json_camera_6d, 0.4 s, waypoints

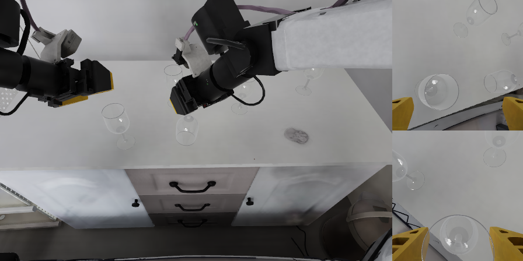R -14 -69 493, -47 19 86, 77 -39 51, 52. L -214 -85 458, 46 4 89, 88 -16 -45, 79. Camera 505, 1 -63 -77
{"right": {"position": [-0.014, -0.069, 0.493], "rotation": [-0.435, -0.900, -0.034, 0.769, -0.390, 0.506], "gripper": 0.052}, "left": {"position": [-0.214, -0.085, 0.458], "rotation": [-0.122, -0.986, 0.113, 0.878, -0.160, -0.450], "gripper": 0.079}}

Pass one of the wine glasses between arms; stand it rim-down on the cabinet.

{"right": {"position": [-0.011, -0.044, 0.520], "rotation": [-0.540, -0.841, -0.042, 0.751, -0.504, 0.426], "gripper": 0.046}, "left": {"position": [-0.214, -0.069, 0.481], "rotation": [0.103, -0.990, 0.093, 0.977, 0.083, -0.197], "gripper": 0.078}}
